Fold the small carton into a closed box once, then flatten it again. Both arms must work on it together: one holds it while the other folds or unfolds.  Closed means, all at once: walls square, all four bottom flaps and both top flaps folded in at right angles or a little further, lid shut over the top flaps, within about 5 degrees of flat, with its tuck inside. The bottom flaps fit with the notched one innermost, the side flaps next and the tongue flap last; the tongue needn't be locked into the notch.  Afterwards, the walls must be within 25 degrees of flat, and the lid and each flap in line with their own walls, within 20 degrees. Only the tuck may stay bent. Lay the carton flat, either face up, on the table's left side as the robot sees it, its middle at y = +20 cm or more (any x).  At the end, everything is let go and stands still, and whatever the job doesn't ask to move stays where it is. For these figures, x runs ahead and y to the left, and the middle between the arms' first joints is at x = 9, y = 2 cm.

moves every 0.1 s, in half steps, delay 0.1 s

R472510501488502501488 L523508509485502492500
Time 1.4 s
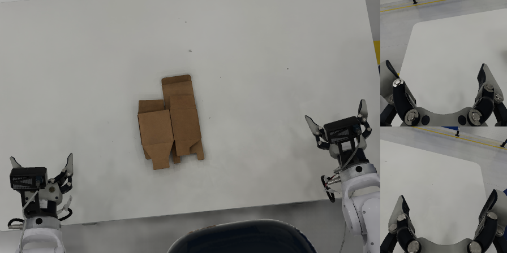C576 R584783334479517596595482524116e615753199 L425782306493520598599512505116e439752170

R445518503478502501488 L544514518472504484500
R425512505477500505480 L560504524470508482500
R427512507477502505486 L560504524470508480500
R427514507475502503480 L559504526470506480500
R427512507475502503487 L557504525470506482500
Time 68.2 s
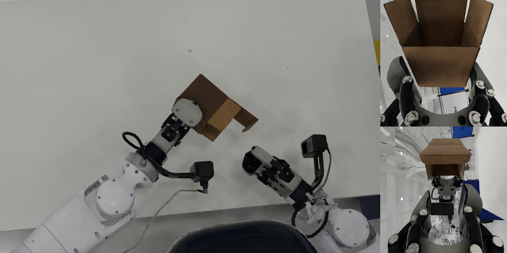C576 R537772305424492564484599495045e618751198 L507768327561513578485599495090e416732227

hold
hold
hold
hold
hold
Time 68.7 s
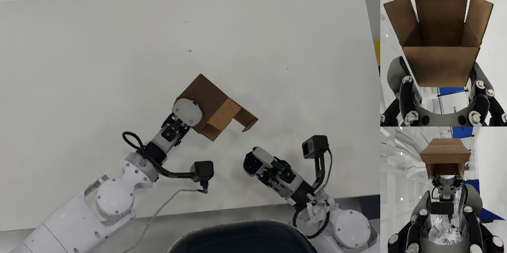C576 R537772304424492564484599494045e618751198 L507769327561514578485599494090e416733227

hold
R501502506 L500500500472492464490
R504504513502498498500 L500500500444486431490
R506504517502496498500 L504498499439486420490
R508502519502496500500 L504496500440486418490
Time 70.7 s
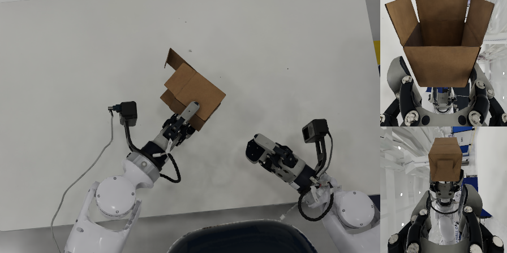C576 R535774314420491560485599495045e617754208 L507770327561514578515401506090e441757205

R464494534
R461498536
R461494536
R477498521
R482500516
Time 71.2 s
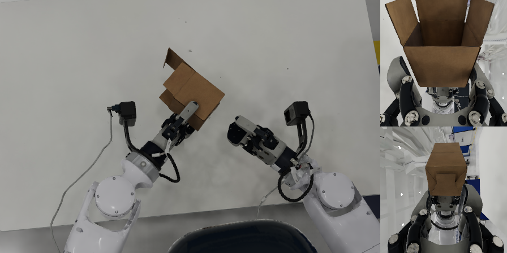C576 R527772321420490560484599495045e610757216 L506770327561514578515401506090e441757205

R480500516
R480498518
R484498514
R486500512
R487500510
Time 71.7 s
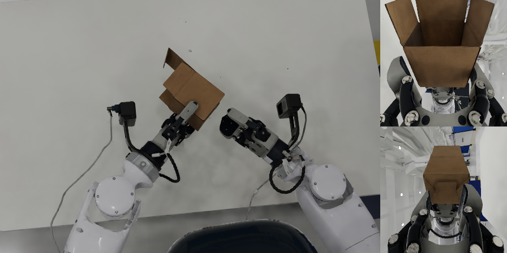C576 R523772325420491560485599495045e607758219 L506770327561514578515401506090e441757205

R489500511
R489500511
R489502509
R494502503
hold
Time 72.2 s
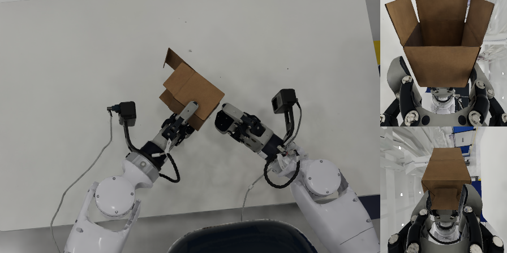C576 R521772327420490560485599495045e605759221 L506770327561514578515401506090e441757205

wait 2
R494500503
R489498509
R485496510
R487496510
R491498507500500500495
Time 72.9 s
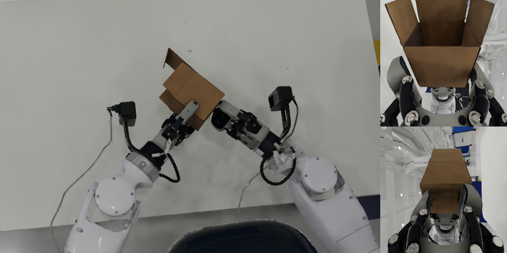C576 R519771329420491560485599495045e604759223 L506770327561514578515401506090e441757205

R496500503500502498495
R498500500500500500494
R498498498500500500494
R500500500500500500494
R500500498500500500494
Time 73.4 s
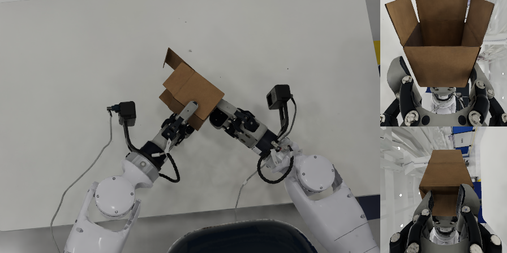C576 R518771330421491560485599495036e603759223 L506770327561514578515401506090e441757205

R500500498500500500494
R500498500500500500494
R500498500500500500494
R500498500500500500495
R500498500500500500507
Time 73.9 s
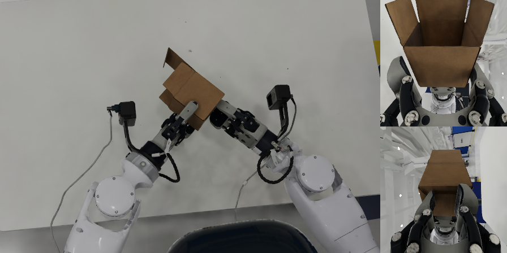C576 R518772329421492560485599495034e604759223 L506769327561513578515401505090e441757205

R504500497
R509500491
R514502486
R514502484
R512502485
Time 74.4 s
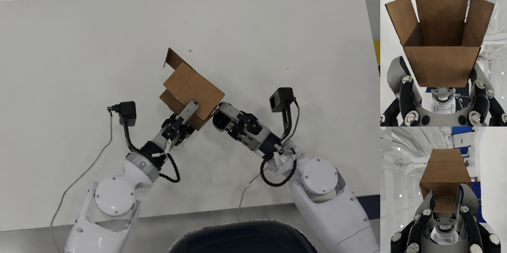C576 R521772327421492560486599495034e605759221 L507769327561513578515401505090e441757205

R510500487
R508500487
R508500487
R508500487
R505500491
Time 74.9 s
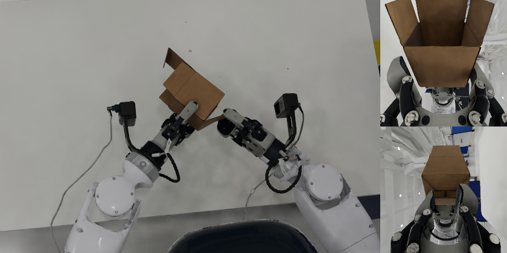C576 R523772324421492560486599495033e607758218 L506769327561514578515401506090e441757205

R502500496
hold
hold
hold
R500500500502500500514
hold
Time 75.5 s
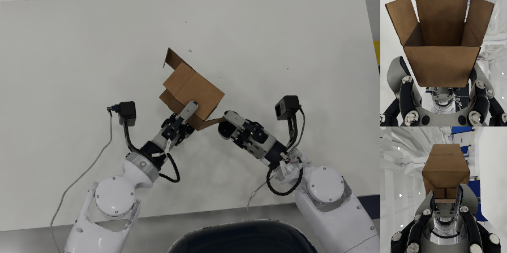C576 R523771324421491560485599495037e608758218 L506770327561514578515401506090e441757205

R500504502500500500510
R500504502
R513504526500500500515
R526508548500500500515
R537508563500502500523
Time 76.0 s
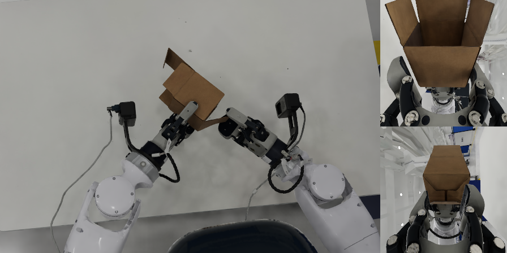C576 R525773328420491559485599495059e607758221 L506770327561514578515401506090e441757205

R536506565500502500516
R536506565500502498524
R536506565502502498517
R523504539538506472516
R510500515571510446509
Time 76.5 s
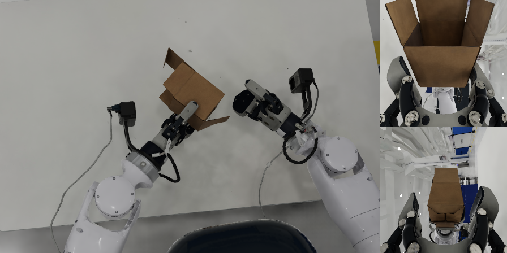C576 R533774342421491561493600507091e607757231 L506770327561514578515401506090e441757205

R500502498580508437511
R500502498580508437508
R500502500582508438511
R500500500582508438508
R500500500583510436511
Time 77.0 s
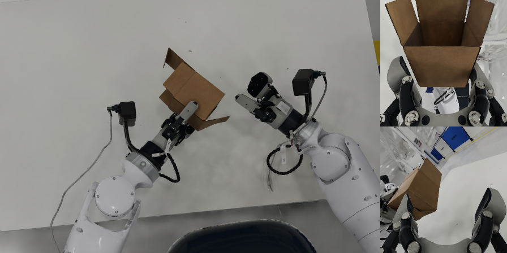C576 R533775342421491561546557568107e608755235 L506770327561514578515401506090e441757205

R498500498587510434508
R480496500557488463505
R461492503526468489500
R459490491508468499500
R458490469504470500500
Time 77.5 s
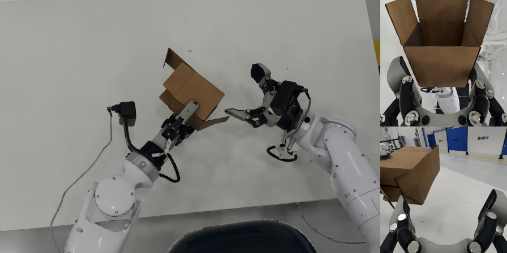C576 R527773341412488546545511588114e609753241 L506770327561514578515401506090e441757205

R464496449504474500500e515484522
R476496451504480499500e527482513
R479500445502480498500
R479496443502480500500
R493502493502484500500
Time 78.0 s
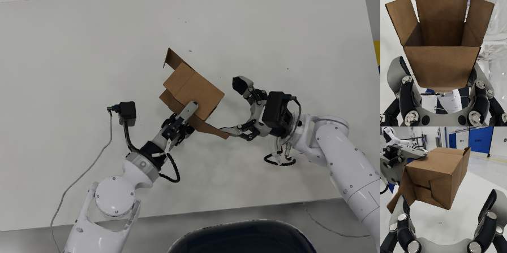C576 R520771328405486528527508596114e610749247 L506770327561514578515401506090e441757205

R504508535502488500500e482472564
R507502557502494498500e476464576
R502504532500494496500
R499504524
R497504524500496500500
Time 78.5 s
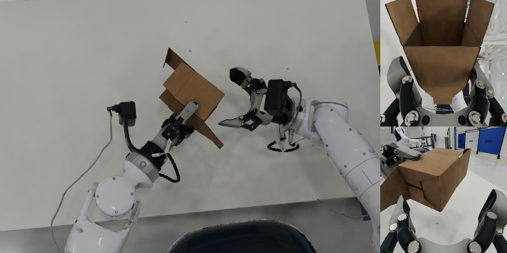C576 R521773335403486521520508598114e606745258 L506770327561514578515401506090e441757205

R497502526502494500500e474474545
R497502522e479472542
R498504518
R498504516500496498500
R498502514
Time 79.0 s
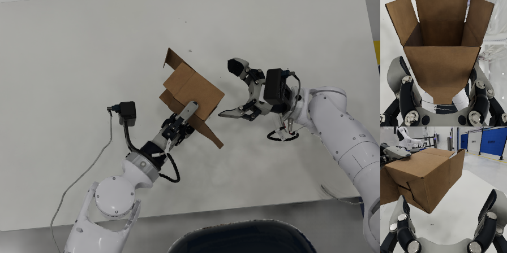C576 R520773340403485517516507598114e601740265 L506770327561514578515401506090e441757205

R498502518
R498502514
R499502506
Re493490511
Re495490509
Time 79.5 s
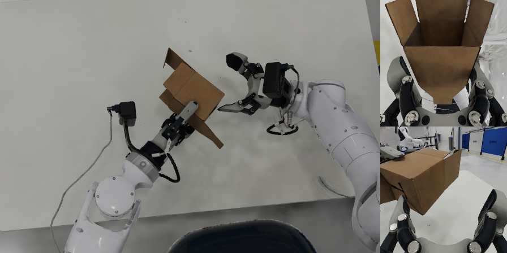C576 R520772343403484518517507598114e596738268 L506770327561514578515401506090e441757205

R500504498e493494507
Re491498505
Re491498505
Re491498505
Re491498505
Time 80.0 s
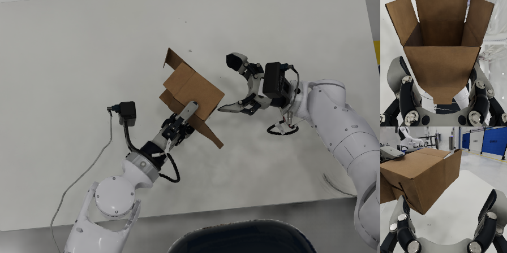C576 R520773343402486517516507598114e597738269 L506770327561514578515401506090e441757205

Re491498505
Re491498505
Re491498505
Re492498503
R486498500e491498505
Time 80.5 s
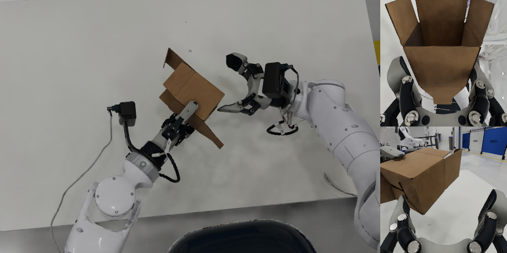C576 R520773343402486517516507598114e596738269 L506770327561514578515401506090e441757205

R472496499e489498505
R460494495
R458492497
R470492494
R481492488
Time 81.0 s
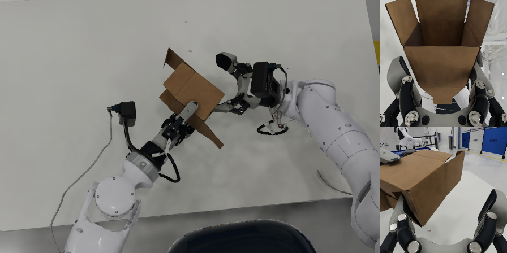C576 R512772343402486517516507598114e596737269 L506770327561514578515401506090e441757205

R502500482
R517506480e529498496
R523506481e533494496
R519508476
R517500480
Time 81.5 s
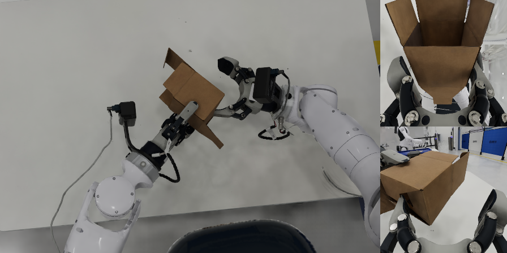C576 R516771339403485517517506598114e603737268 L506770327561514578515401506090e441757205

R514498482
R512486487
R509476491
R507470493e530478504
R505470495e527476507
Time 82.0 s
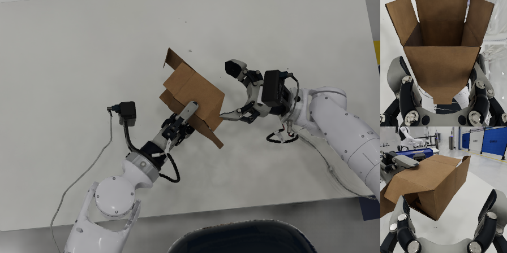C576 R519767337403485518517507598114e611736265 L506770327561514578515401506090e441757205

R505488493498512498500
R509500493496528498500
R502536486492534499500 L502500498515504522490
R490560487492534499500 L502500498533508544490
R492556483492528499500 L506498497523508529490
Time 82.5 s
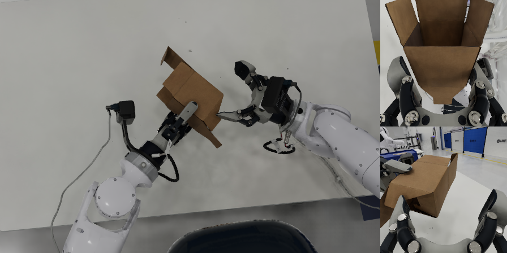C576 R521771338410488542541508591115e619736259 L506770328560514578531405494090e440756205

R499538478494522501500 L506498499505504507490
R505532476494520501500 L500494502
R505534472494518499500 L500494502500498496490
R502530470494518499485 L500494502497498494490
R500528466494516499485 L500494504493498489490
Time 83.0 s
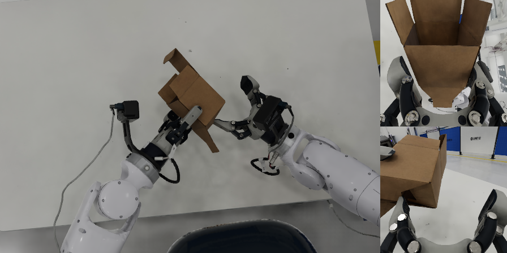C576 R523777336421489560559511580110e621741252 L506771327561516578533406493090e438756206

R501530462494516499480 L502490502494498487490
R502532464492516499487 L506488501496498487490
R497504471494508501473 L502496500493498489490
R494478483498502502478 L500500500491498489490
R497470494500500500487 L500500500493498491490
